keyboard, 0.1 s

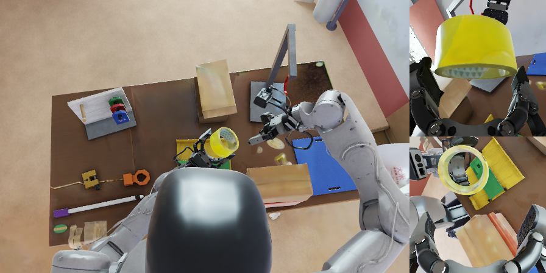R 172 944 373, -73 69 -2, 45 50 74, 119. L 74 1013 364, 73 -35 58, 68 36 -64, 102. Camera 1224, 1 93 35, 100 -1 0

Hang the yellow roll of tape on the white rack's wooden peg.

R> d1 w1 L> a13 k2 q2 l1 x40
